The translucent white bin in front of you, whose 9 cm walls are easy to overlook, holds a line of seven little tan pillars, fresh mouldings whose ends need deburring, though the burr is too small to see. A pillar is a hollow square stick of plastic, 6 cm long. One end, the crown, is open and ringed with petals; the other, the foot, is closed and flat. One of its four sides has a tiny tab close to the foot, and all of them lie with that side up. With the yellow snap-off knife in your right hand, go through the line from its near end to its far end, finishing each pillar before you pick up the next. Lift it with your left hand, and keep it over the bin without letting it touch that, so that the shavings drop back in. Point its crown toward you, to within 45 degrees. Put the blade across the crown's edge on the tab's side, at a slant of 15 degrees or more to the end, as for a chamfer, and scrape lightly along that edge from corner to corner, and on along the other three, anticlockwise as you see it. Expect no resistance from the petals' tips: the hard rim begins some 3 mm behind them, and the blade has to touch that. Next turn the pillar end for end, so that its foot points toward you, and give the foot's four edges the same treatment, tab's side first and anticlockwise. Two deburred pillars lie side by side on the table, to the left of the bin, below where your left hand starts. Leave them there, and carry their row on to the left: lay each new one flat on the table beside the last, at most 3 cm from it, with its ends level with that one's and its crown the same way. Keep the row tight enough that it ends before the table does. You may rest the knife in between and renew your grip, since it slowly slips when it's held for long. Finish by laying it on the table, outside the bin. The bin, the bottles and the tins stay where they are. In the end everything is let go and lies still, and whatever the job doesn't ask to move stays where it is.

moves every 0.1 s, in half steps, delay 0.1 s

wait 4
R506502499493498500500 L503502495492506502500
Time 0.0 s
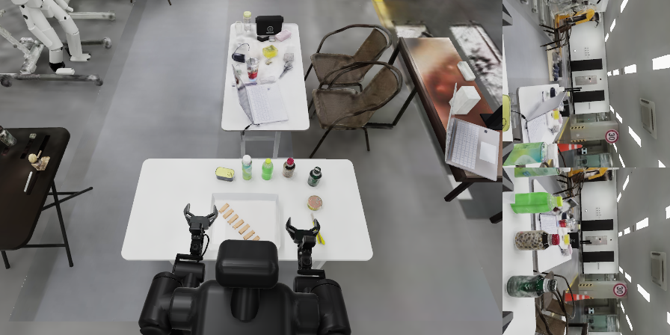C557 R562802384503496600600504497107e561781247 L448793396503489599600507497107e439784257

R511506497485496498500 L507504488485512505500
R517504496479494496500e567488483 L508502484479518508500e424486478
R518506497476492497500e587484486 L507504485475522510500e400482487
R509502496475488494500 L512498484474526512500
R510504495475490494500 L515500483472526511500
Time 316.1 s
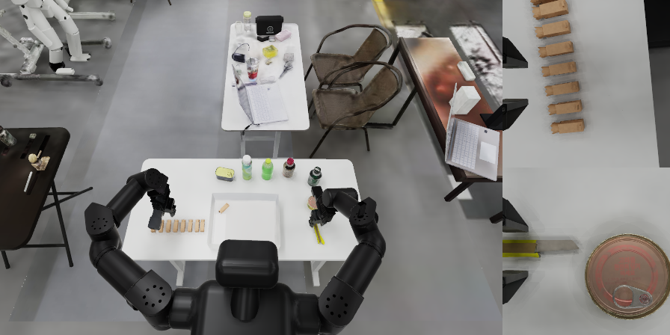C557 R585840386500600500599500516041e598725333 L409812387491600503401491512034e390722327

L560484514501510503500
L572482517501512503500
L552488511502508501500
L552492511502508501500
L560494514502510504500
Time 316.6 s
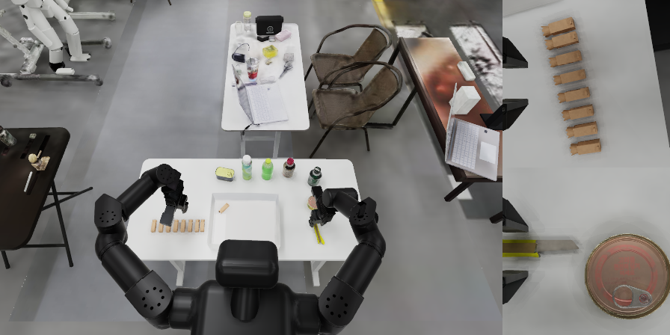C557 R585840386500600501599500516041e598725333 L422809390489599505402489518034e395720333

L577494517503512502500
L552496511502508501500
L552500511499508502500
L560502516501510503500
L574504518501512503500
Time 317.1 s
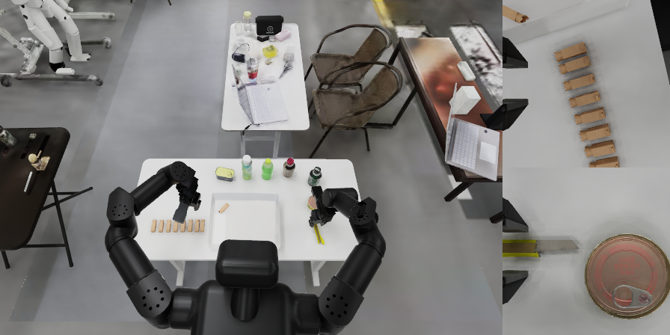C557 R585840386500600501599500516041e598725333 L438808394488599507404487527034e403721339

L545502511501508503500
L545508511501508503500
L553514517502510504500
L568516516501512503500
L563522516501512503500
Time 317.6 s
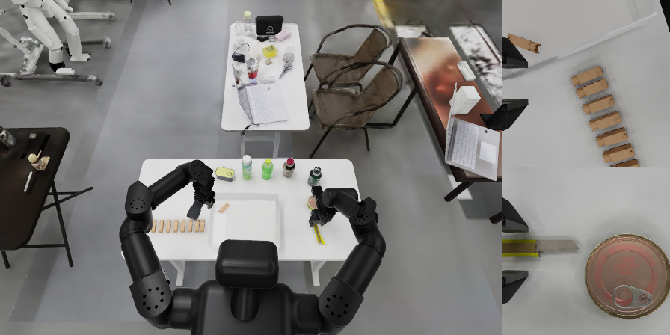C557 R585840386500600501599500516041e598725333 L453810398487599509407485534034e415722345

L562528518501514506500
L541522509500510504500
L534524509500512504500e551500513
L534530517501514506500
L540534515503518507500
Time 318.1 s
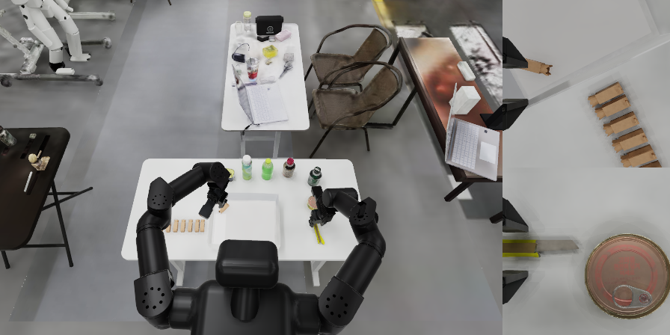C557 R585840386500600501599500516041e598725333 L465817402485598512412481545034e430724349

L529534514503518507500
L516536508500516507500
L515534507500516507500
L507532507500516507500
L505528503500516507500
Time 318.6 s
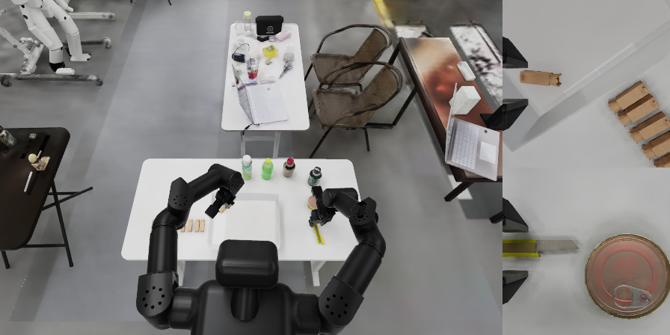C557 R585840386500600501599500516041e598725333 L470825405482597515421477557034e442726350

L501516503501510506500
L499514502501508503500
L500516504501508503500
L499514502500506504500
L500514500
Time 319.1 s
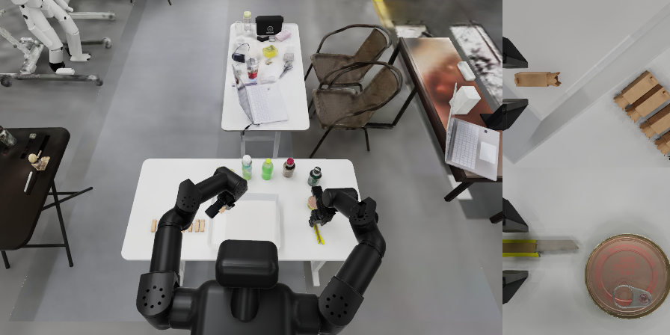C557 R585840386500600501599500516041e598725333 L471829406481597517426474563034e447728349

L496514502
L499512502
L499510502
L499512502e500514496
L497508501e498512496
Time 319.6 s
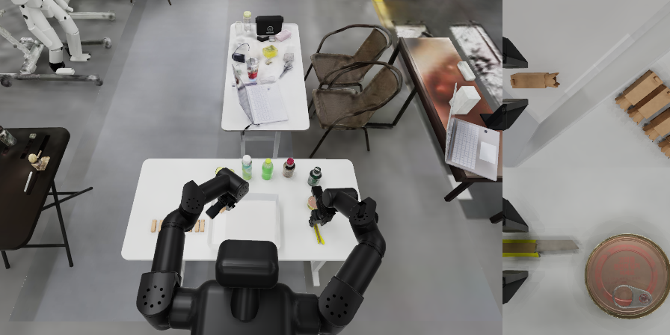C557 R585840386500600501599500516041e598725333 L469831407479596518427472563034e449730349

L503504495
hold
hold
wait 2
R498506499 L496516502
R498512499 L494530506
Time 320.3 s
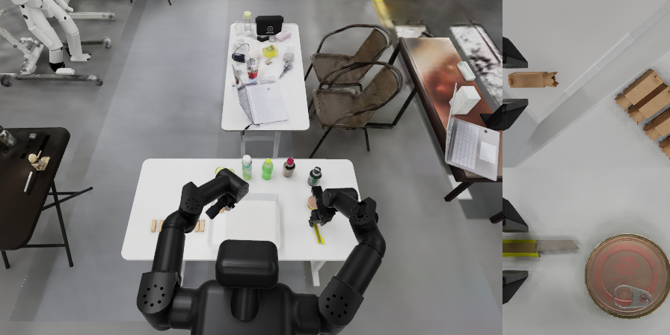C557 R585840386500600501599500516041e598726333 L470832407480597517427474563034e450732348

R499516497 L492536505
R499516497 L493532503
R499512497 L493524503
R498510496 L496520502
R499506497 L498512503
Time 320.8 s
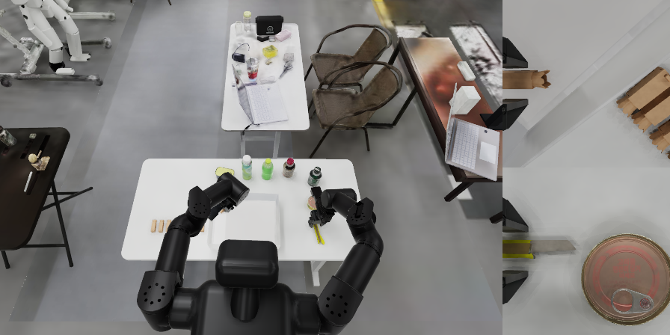C557 R585843386500600501599500516041e597727334 L468839408480596517427474563034e454736347

R499504497 L499508502
R499504497500502500460 L504504500501500498466
R499504497498502499460 L504502498500500500466
R500502496497500501471 L501502498500500500478
R499502497499500502478 L500502500498500499482
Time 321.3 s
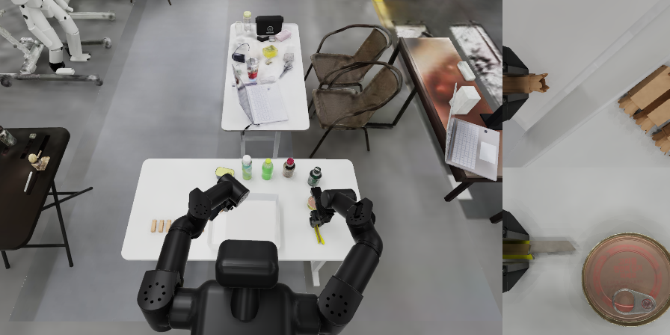C557 R585843386500600500599500516023e597727334 L468840408480596518427473563019e454737346

R501502498500500500478 L502502501500500500482
R501502498500500500478 L501500498500500500482
R499482497 L508478491
R499462497 L517454484
R496428500 L527434484503498488490
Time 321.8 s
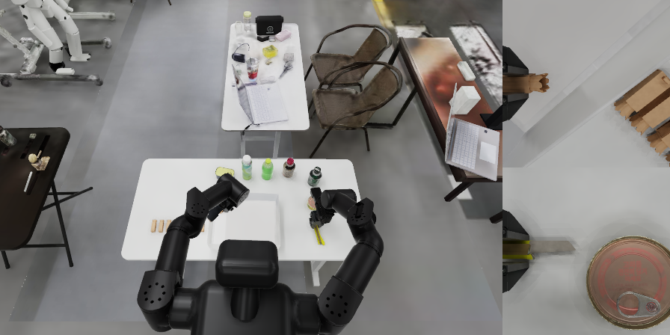C557 R584841384500600499599500516023e599725333 L469837405479596517427473563019e448735346

R490406501 L534430476502496478490
R480398497505494503490 L530434474503492469490
R475400494507488504490 L536438473504492463490
R467404484506482506490 L531444472503490462490
R461408480508476505490 L531448472503490462490
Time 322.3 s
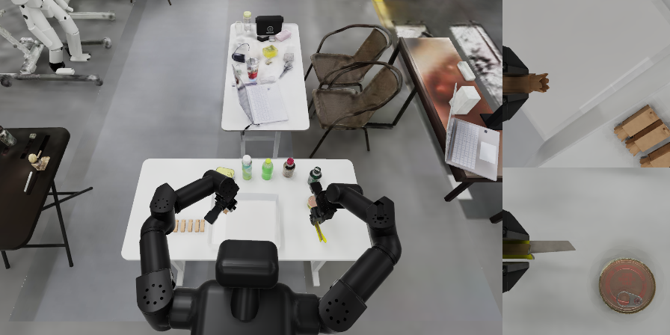C557 R579819380498600501597501524023e608714327 L478821398504598518418493557019e425731346

R459422479508476505490 L526454476502492466490e425490477
R457432478507480507490 L521462478500494469490e437490477
R466446483507484504490 L517470484500496477490
R462452481507484504490 L517472484501494475490
R455452477507482504490 L521468482501494472490
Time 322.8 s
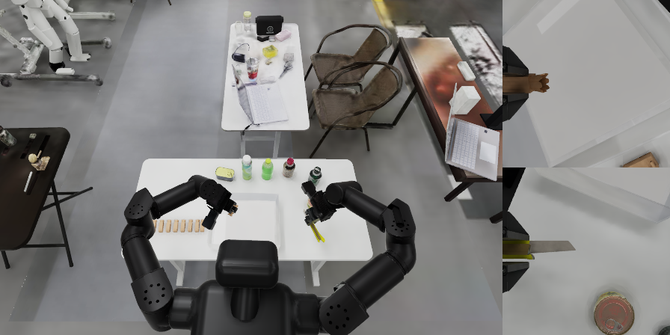C557 R569804374494600506591503541023e614706321 L484812392528594520416514552019e409730340

R459456479505484503490 L514472485499494476490
R456460480505484503490 L516474486499494476490
R449460475505482503490 L518472486499494471490
R451464477504484505490 L514476485499496476490
R450468478506484506490 L513478487499496476490
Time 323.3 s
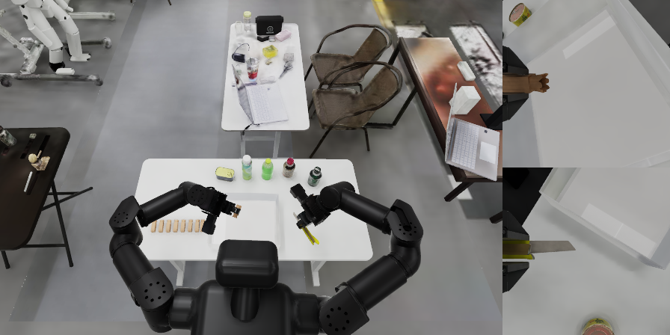C557 R557795367490599508584504554023e615703320 L488806388548586520419534547019e400732333

R445470478507482504490 L517474487498494473490
R447472479505484503490 L511478490499494476490
R443476481505482503490 L512478489499496476490
R436478481505480503490 L512478489498496473490
R442480483505482503490 L509480489498496477490
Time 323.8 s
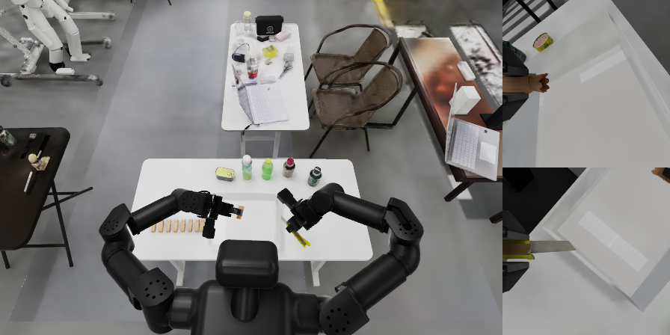C557 R543790361485598510575504566023e613701322 L492800384566572520427554543019e393734327

R440482486507482504490 L509480489497496475490
R434484485507478504490 L515474488495496466490
R451490488505484503490 L507486493497496479490
R454494490503482502490 L507486493495496478490
R448496493505478503490 L514474490495496466490
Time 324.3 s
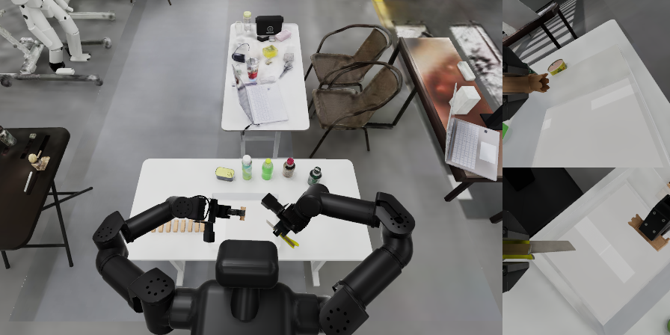C557 R530787358481597513564503577023e608700327 L495795381580556520441571538019e389736321

R440496494506474506490 L510476487494496464490
R448498496506474506490 L510478485492496464490
R456498499507474504490 L510478487492496464490
R459500498507474504490 L509480489492498464490
R465500499506474506490 L507482493492498464490e501510494
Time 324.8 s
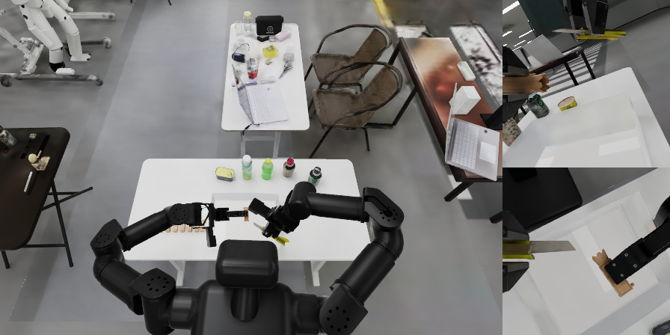C557 R518787357473595514544500590023e602700332 L499788377594528519467590530019e388740317

R471500501504474505490 L506482494493498465490e506512499
R483500501503486502490 L504494493496500481490
R486500500503490502490 L503494495496502481490
R485500502503488502490 L505486496495502474490
R486500500502490501490 L505492496495502478490
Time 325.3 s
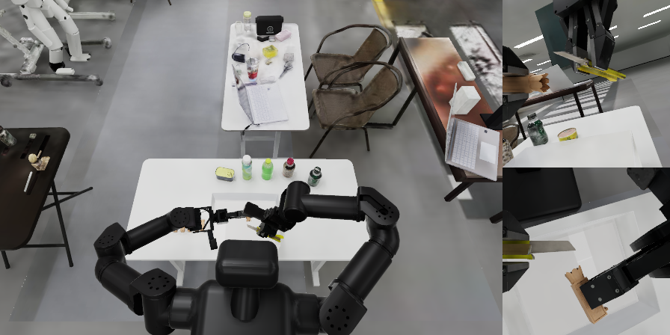C557 R513787358468594513530497595023e600701334 L500784375598505518491596525019e389743316

R486500500 L504492498494502475490
R486500503 L504486498493502470490
R490500505 L502494497496502481490
R490500505 L501494498496502483490
R488500504 L500488500497502479490
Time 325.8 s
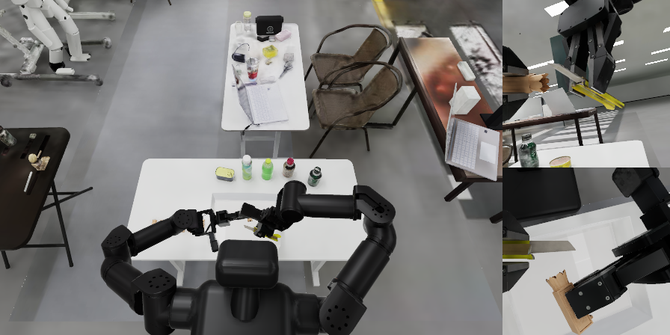C557 R510787358468594512528497596023e598701335 L501781374598486517511597519019e392747317

R492500505 L500494500497502486490
R497498505
R498498503
hold
hold
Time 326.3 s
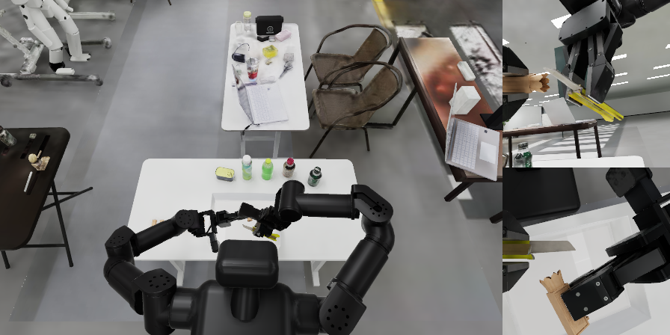C557 R509787358468594512528497596023e596701336 L501781374597480517517597518019e393748317

hold
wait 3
R503494507500500493490
R505488510502502485490
R504484519507502478490
R506486520507502474490
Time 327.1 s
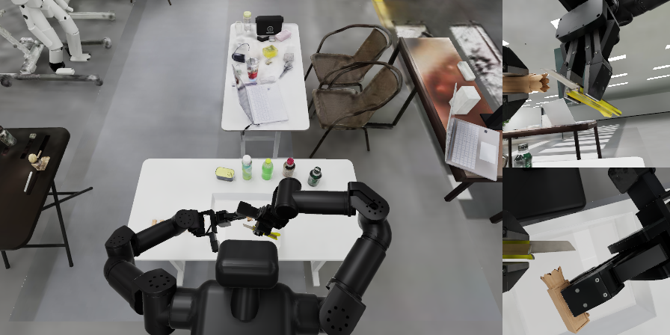C557 R510786359477596513529494595023e591698338 L501780374597480516517597518019e393748317

R506488520506502475490
R504490519505502480490
R503496514503502488490
R503498511
R505498510
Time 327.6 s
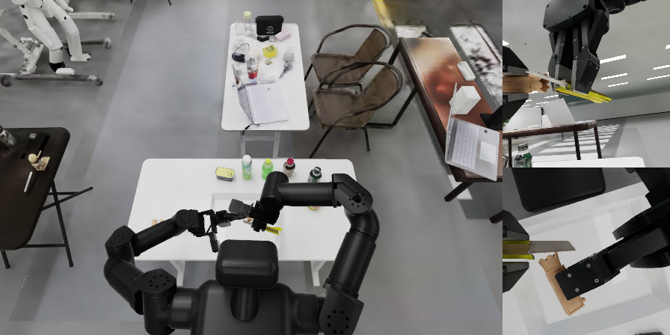C557 R511784363491598516530487595023e582692342 L501780374597480516517597518019e393748317

R505498508
R503498507
R503498507
R501498506
R501498506
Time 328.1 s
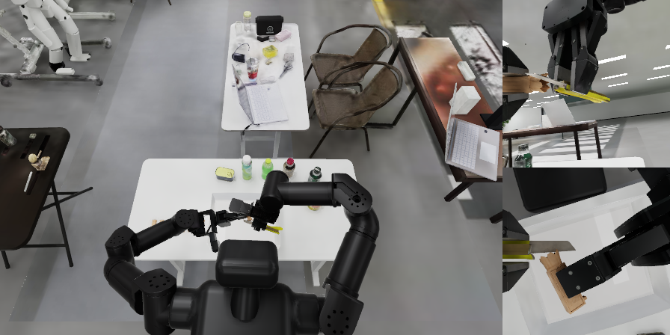C557 R511783363491598516529488595023e582692342 L501780375597480516517597518019e393748317

R501498506
R501498506
R502498504
R504504505
R506508506
R508512505
R511514505
R510516504 L502502497
R510516504 L502502497
R508516505502496504490 L502502497
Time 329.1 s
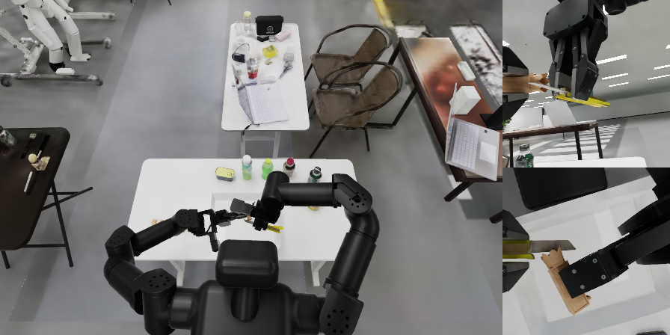C557 R512786364491598516529487595023e584694341 L500780375597480517517597518019e393748317

R509518508506490509490 L502502497
R505516503510482514490 L500502496
R500516496513476517490
R496518483511470521490
R500518486511470521490
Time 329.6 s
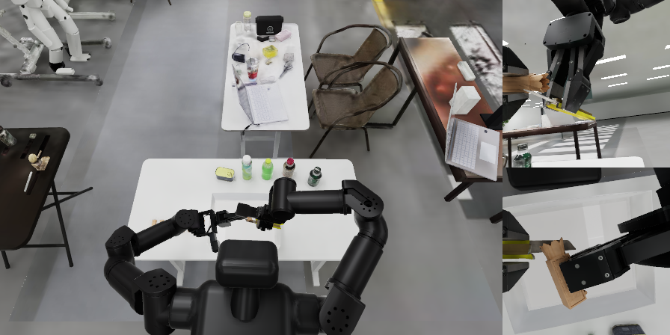C557 R512789368475593526513477596023e593699337 L501781374597480516517597518019e394749317

R506518487510472518490
R505516489510474518490
R504516493512474519490
R505514496512472519490
R504514498510472518490
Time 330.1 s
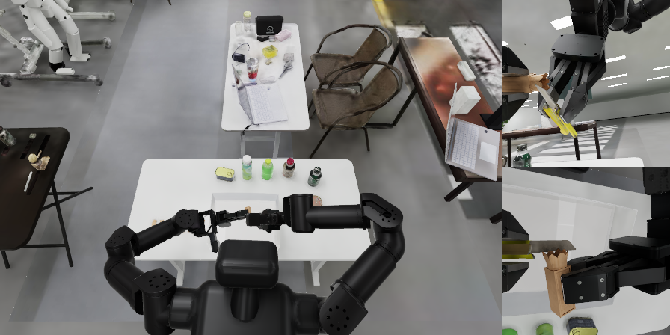C557 R512790370452582530493463592023e606704329 L501780374597480516517597518019e394749317

R504514500511474516490
R501514506511474516490
R499512506510474518490
R502512501504486509490
R503512499501492506490
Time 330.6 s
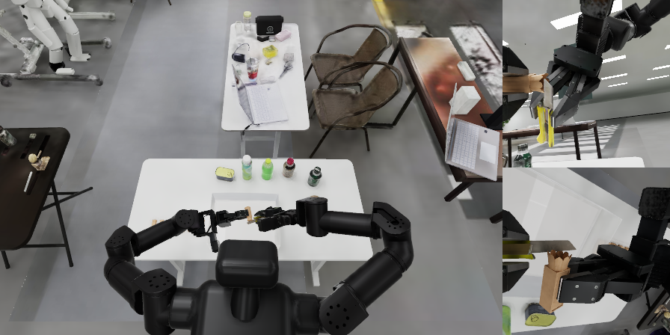C557 R511791373435571527480450584023e613708323 L501781374597480516517597518019e393749317

R493504500505486508490
R497506501503488507490
R498506499500494504490
R497504498
R496502500
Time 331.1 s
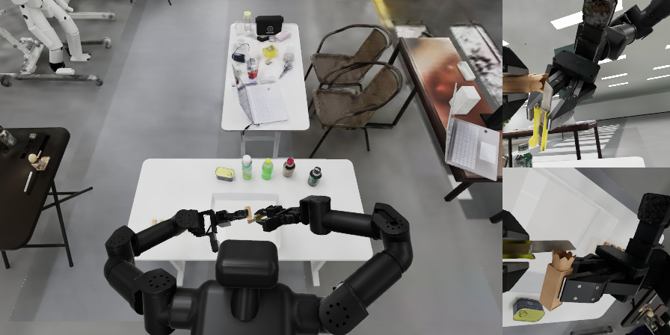C557 R510791375430567524476446581023e613710323 L501781374597480516517597518019e393749317

R494500499
R494498499
R492498497
R494498499
R494498499
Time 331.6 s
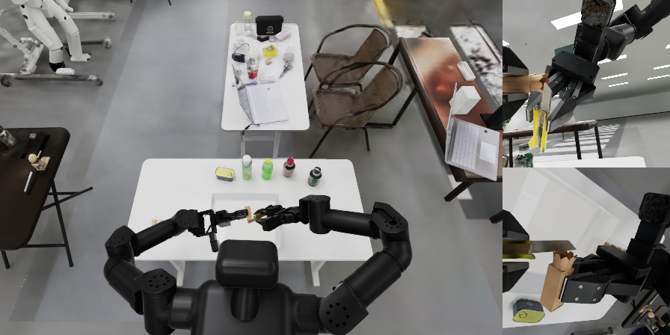C557 R510791375430567524476446581023e612710324 L500781375597480517517597518019e393749317

R495498497
R495498497
R497498498
R497498498
R497498498
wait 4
R498500499497500501490
R497502501
hold
hold
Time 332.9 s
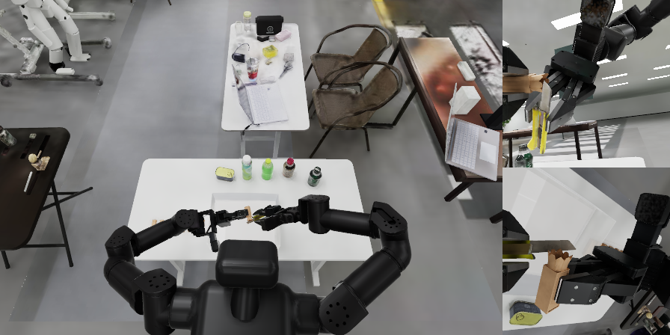C557 R509791374429567522476448582023e612710324 L500780374597480516517597518019e393749317

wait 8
R505500503
R510498504499502502490
R514496504
R516494505
R516494505
R517494506
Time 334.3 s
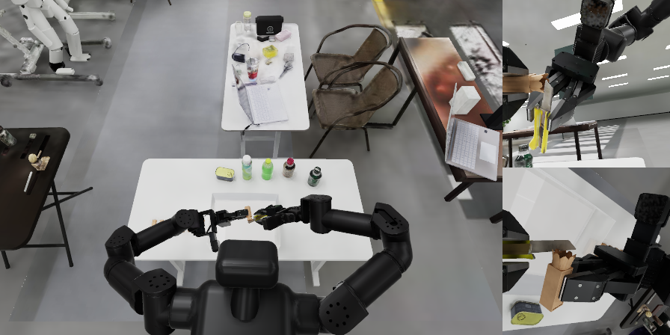C557 R510790374429566522477448582023e613710323 L500780374597480516517597518019e393748317

R518492504500500493490
R521492504498500485490
R519492496497500475490
R517494487497502467490
R510492480496500465490
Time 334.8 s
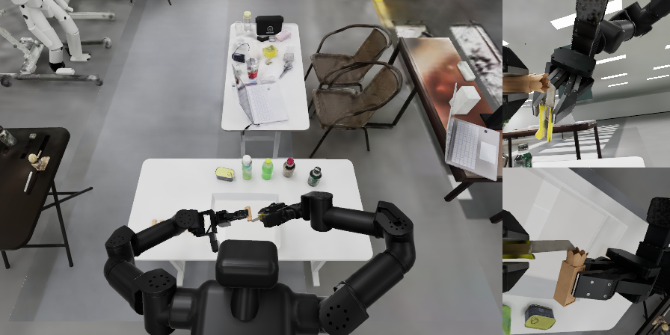C557 R515789375441578522471454584023e611704324 L501781374597480516517597518019e393749317

R507490478494498464490 L501496503
R503486483494496464490 L500496504
R500482488494496464490 L500496504
R499484494494498464490 L500498504
R498484496495498462490 L500498504
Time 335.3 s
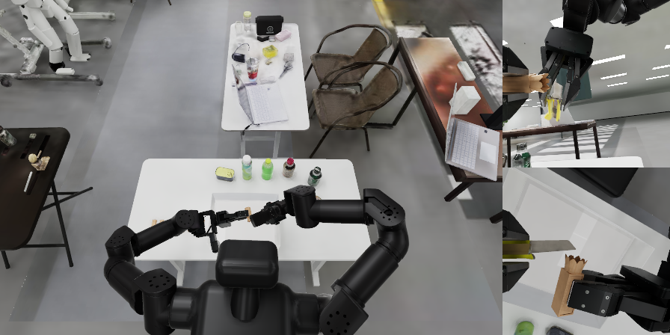C557 R517786372469594517459471586023e601693331 L501781374597480516517597518019e394749317

R496486502495498466490 L498498503
R493490507496498472490
R496498507498498485490
R496502502
R501504503
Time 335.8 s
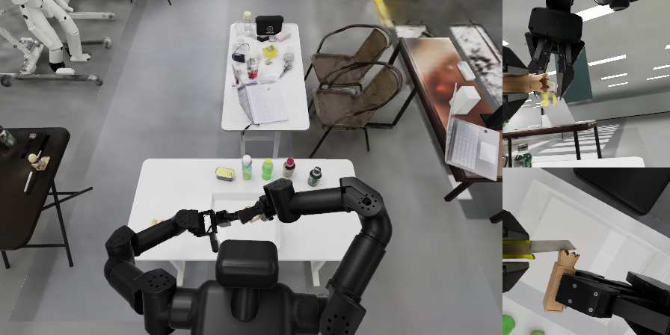C557 R515783374487598514453481586023e588686337 L501781374597480516517597518019e394749317

R502506504
R503508502
R503508502 L502500497
R506508501 L503500495
R506506501 L503500495
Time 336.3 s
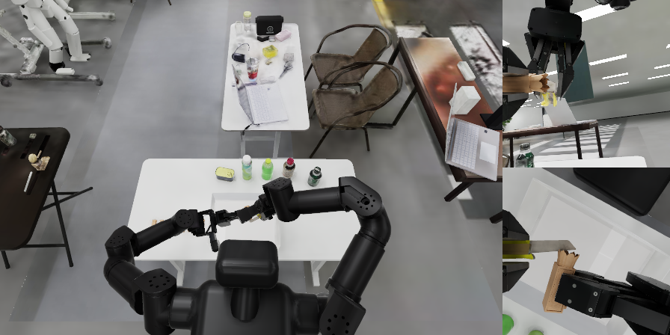C557 R515783374487598514453481586023e588687337 L500781375597480517517597518019e393748317

R506506501 L503500495
R507506500 L503500495
R507506500 L503500495
R507506500 L503500495
R504504500 L502500497
R504504500 L502500497
L502500497
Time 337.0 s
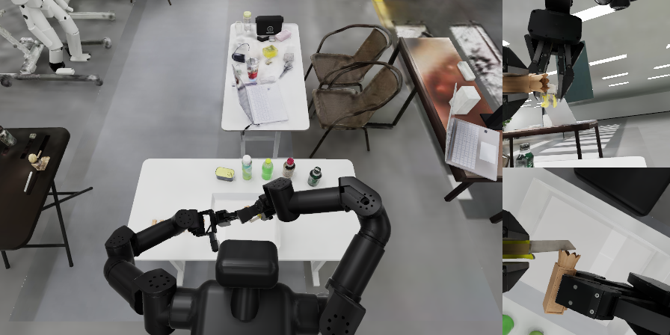C557 R515784374487598514453481586023e588687337 L500781375597480517517597518019e393748317

hold
hold
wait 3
R502504501
R503508502
R507508497
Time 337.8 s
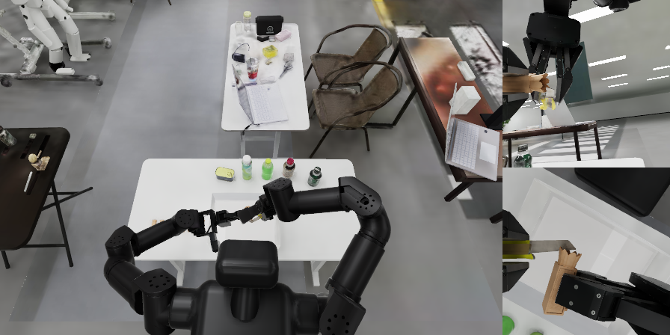C557 R516785375487598514453481586023e588687337 L501780374597480516517597518019e393749317

R508504491
R505496489
R500490488 L500498504
R497492493 L500498504
R494496499 L501496503
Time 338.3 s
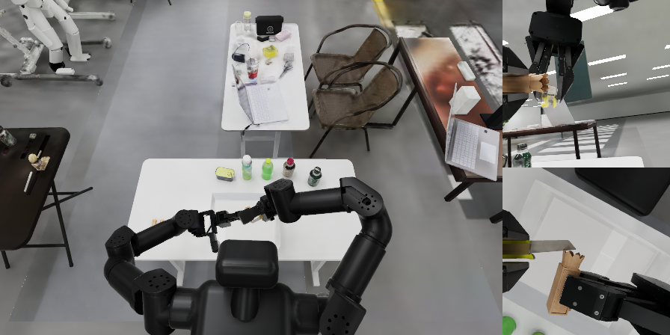C557 R516784374487598515453481586023e589687337 L501781374597480516517597518019e393749317

R494500501 L499496502
R493500503
R494500501
R496500500
R496500500
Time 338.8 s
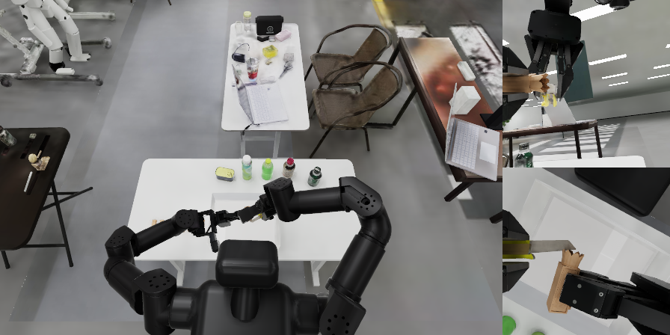C557 R516784374487598514453482586023e588687337 L500781374597480517517597518019e393749317

R496500500
R497500498
R497500498
R497500498
R497500498
R497502498
R497502498502500501490
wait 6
R503500499
R507500497
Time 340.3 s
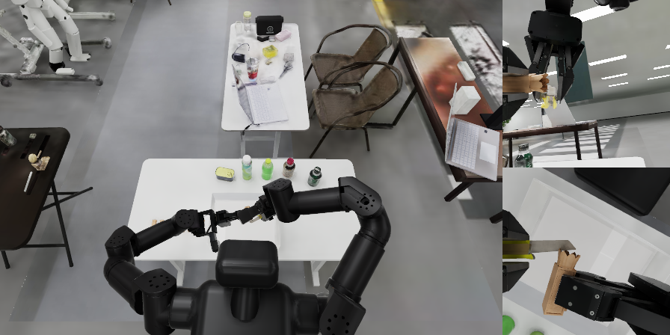C557 R515784374487598515453481586023e588687337 L501780374597480516517597518019e393748317

R508500495
R508500495 L499504502
R505498496 L498504503
R504498498 L498504503
R503500499 L498502503
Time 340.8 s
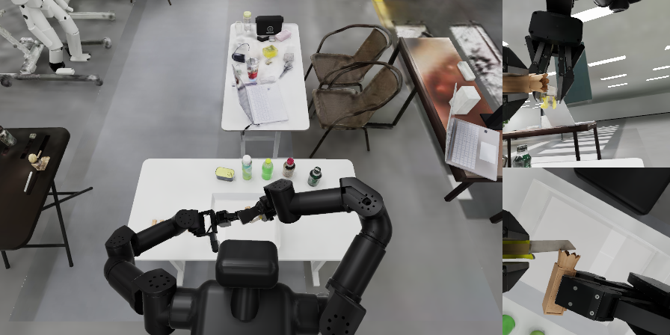C557 R516784374486598515453480586023e589687337 L501780374597480516517597518019e393749317

R502502501
R501502503
R498502503
hold
hold
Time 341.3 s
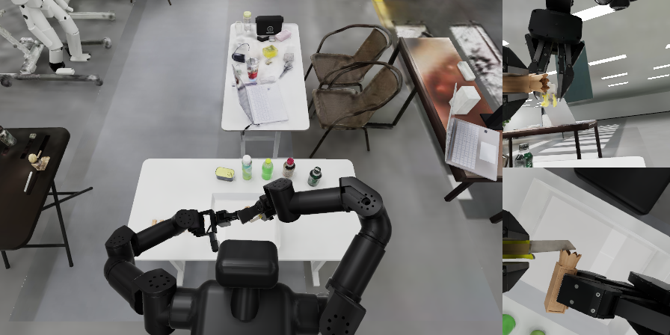C557 R516784374487598515453481586023e588686337 L500781375597480517517597518019e393748317

hold
hold
R500502500
R500504500
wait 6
R498498499
R497492498
R495488497
R494486499
R494484499
R494484499
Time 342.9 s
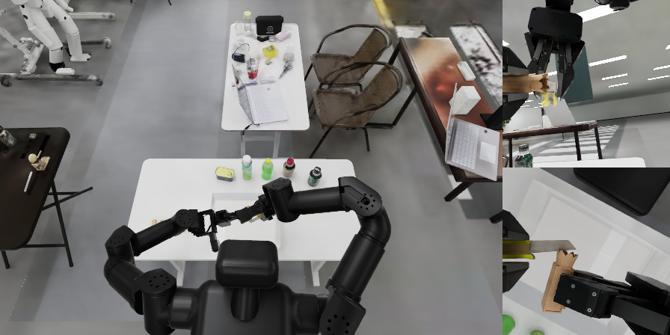C557 R515782374487598514453481586023e588686337 L500780375597480516517597518019e393748317

R493486496497504505490 L501504498
R494488494491508506490 L501504498
R502498489483514513490 L501504498
R507506481475518517490 L501506498
R511512479469522519490 L500504500
